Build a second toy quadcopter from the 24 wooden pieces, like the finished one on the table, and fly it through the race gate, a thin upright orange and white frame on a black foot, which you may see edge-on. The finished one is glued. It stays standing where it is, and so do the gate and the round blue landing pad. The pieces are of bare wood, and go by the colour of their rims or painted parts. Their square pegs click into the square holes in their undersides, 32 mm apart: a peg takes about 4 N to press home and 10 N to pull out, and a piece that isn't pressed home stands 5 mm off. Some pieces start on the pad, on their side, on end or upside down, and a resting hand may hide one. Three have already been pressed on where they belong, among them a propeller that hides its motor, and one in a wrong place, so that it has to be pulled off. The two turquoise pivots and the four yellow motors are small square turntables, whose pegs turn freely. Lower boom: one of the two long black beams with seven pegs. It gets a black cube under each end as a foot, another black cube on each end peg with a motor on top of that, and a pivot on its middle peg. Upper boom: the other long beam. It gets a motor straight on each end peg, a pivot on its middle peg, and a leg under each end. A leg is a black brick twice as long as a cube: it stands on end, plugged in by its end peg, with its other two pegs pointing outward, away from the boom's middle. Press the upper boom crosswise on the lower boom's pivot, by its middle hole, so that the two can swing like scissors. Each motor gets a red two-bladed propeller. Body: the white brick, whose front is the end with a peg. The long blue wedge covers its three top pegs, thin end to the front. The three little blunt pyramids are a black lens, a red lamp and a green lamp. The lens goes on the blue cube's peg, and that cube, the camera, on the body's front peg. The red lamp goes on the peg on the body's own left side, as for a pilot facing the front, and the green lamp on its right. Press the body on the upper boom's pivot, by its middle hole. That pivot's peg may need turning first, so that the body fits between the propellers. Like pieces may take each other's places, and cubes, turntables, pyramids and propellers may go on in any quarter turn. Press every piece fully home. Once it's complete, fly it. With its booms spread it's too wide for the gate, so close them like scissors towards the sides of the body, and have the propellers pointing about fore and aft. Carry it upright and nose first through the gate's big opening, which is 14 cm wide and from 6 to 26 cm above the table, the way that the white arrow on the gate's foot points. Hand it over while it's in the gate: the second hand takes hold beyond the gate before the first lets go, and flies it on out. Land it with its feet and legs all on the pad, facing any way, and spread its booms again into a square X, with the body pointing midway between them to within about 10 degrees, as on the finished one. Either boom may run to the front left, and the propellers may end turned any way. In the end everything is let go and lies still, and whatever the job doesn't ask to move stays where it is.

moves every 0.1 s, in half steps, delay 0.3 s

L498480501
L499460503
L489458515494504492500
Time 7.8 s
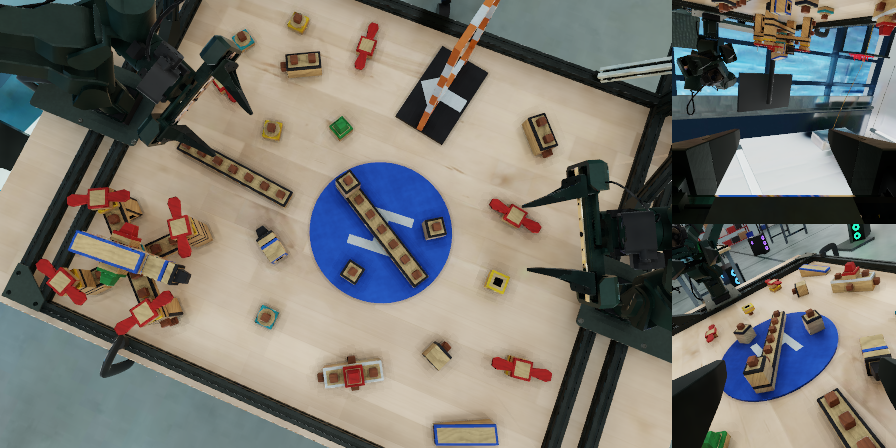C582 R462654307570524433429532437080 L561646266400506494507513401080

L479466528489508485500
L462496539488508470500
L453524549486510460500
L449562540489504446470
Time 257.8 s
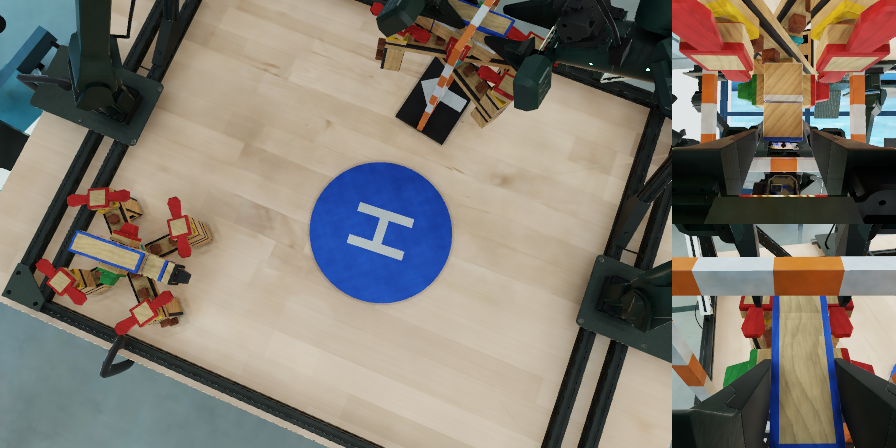C582 R545639341572552454446499416031 L551634335424543548447501415047

L491550378489510489460
L495562383491510489465
L505564390494510490485
R489498509 L506566409494510492500
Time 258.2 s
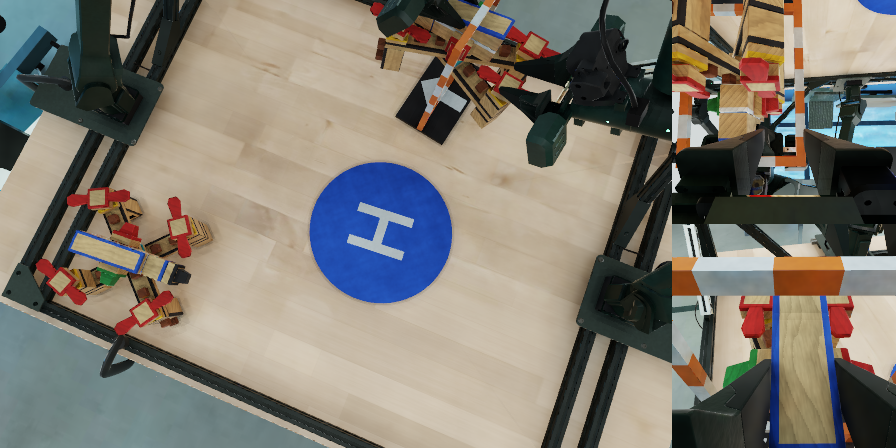C582 R545639341572552454446499416031 L554635317427549547445499416035

R478498515499502498490 L503568423497510493500
R455502532 L494562442502510495500
R438504543 L480556452503508497500
R422504552 L465550458504506500500
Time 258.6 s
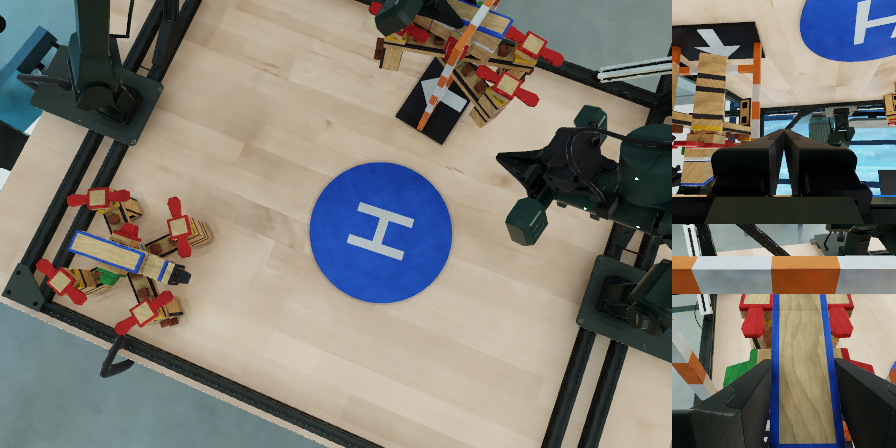C582 R543638342572551453446499416031 L554649293435558549440499420000

R414502559 L458548461507506501500
R409504559 L454542456509506505500
R411504556 L452540452509506507500
R431504541 L459538443510504509500
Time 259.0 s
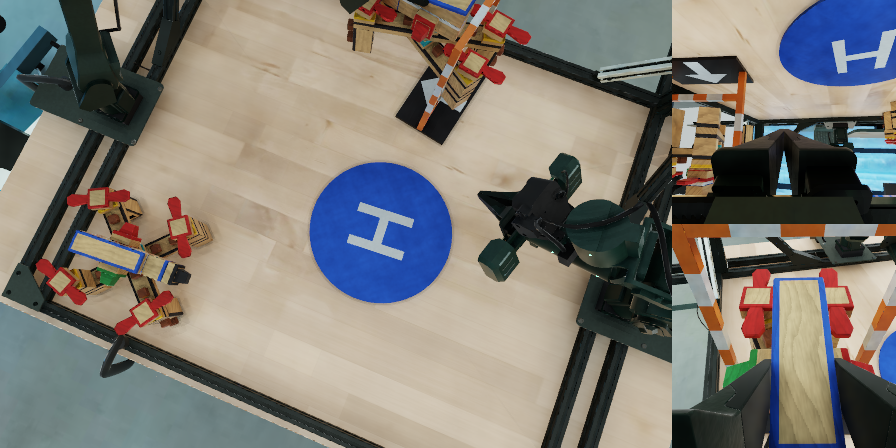C582 R531638351572551453446499416031 L549660283438558554436503423000

R450502525 L466538438511504511500
R455502484 L479536433511504515500
R448504457 L485530433512502519500
R441506429 L499524434510500520500
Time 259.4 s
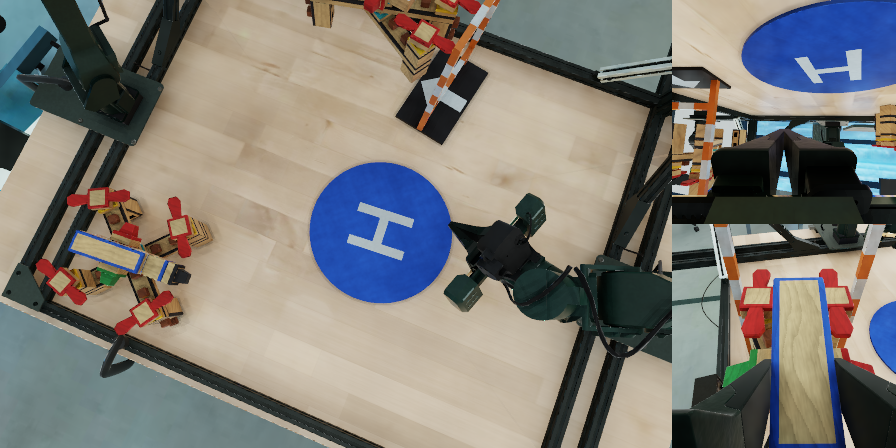C582 R515638361573550453446499416031 L540669273438551559434505425000

R439504419 L504520436510498520500
R441504409 L509514453507498517500
R444506406 L509508468505500513500
R459506405501502502490 L505504485502500506500
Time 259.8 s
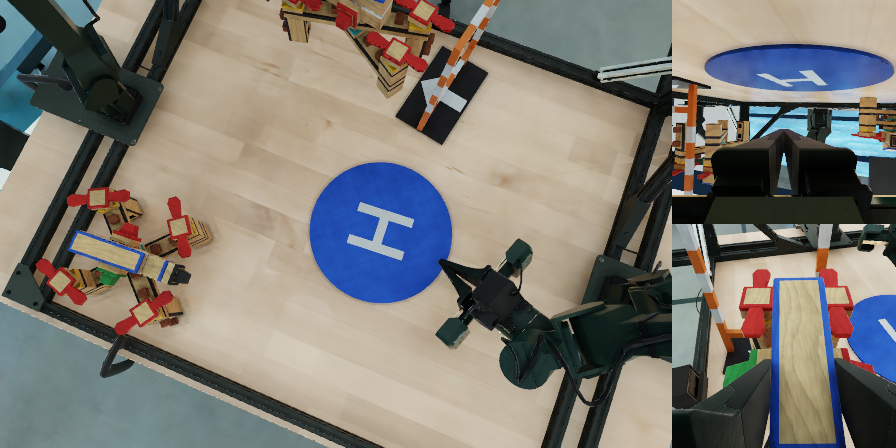C582 R504637352573550453446500416031 L538675259432538563433503426000

R476506404 L503500497
R497506408500504500490
R511508411498506501490
R527508413498506501490
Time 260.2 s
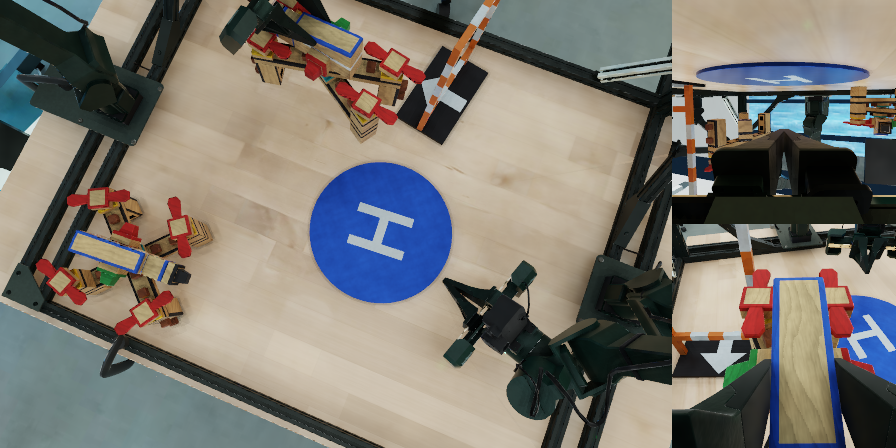C582 R495638335572550453445500416031 L540676253429531564433500426000

R539508411500508500490
R546510408500508500490
R552508405499508498490
R552512405498506501490
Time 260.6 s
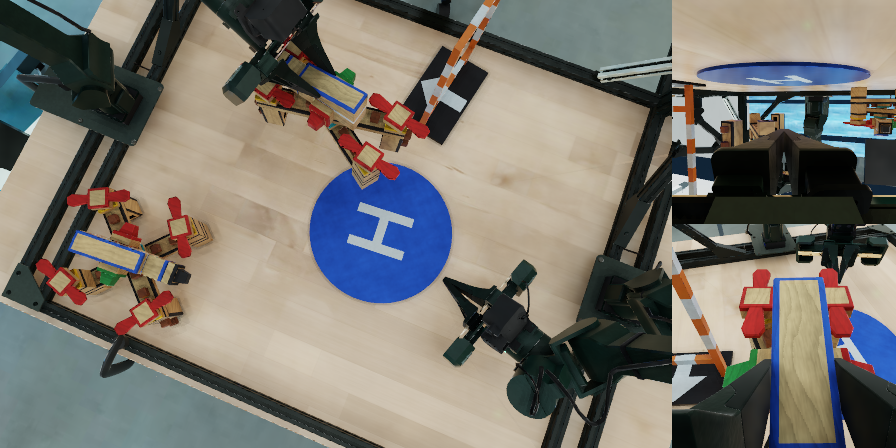C582 R497639315570551449441500419031 L540676254430531564433500426000

R551510403498508501490
R551514403500508500490
R550520406500508500490
R540534428
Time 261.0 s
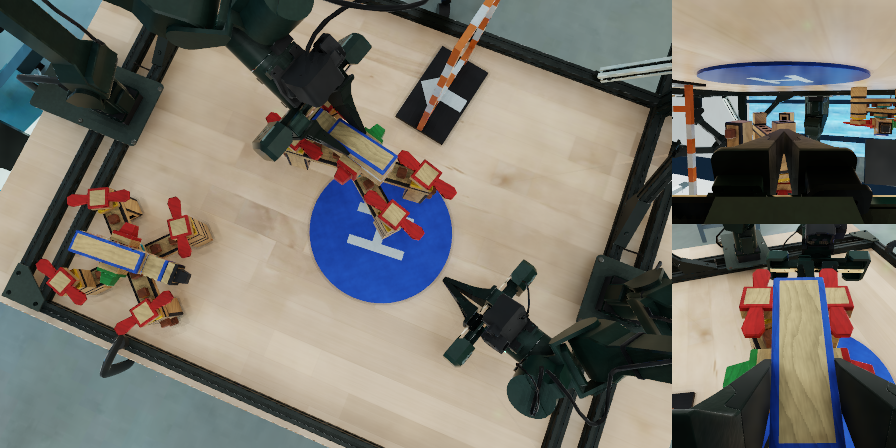C582 R507641295567551445437500423031 L540676254430531564433500426000

R529546449500504500490
R517548478
R508544493
R500524500
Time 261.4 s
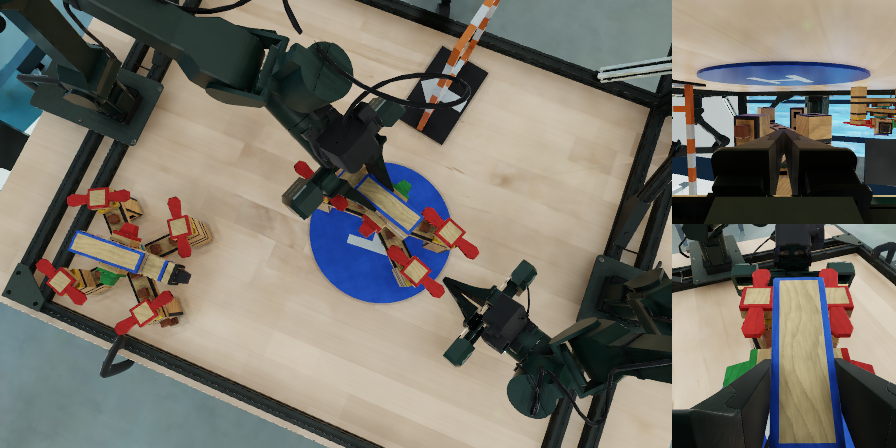C582 R515647279563551442433499426031 L540676254430531564433500426000

R500510500
hold
hold
hold
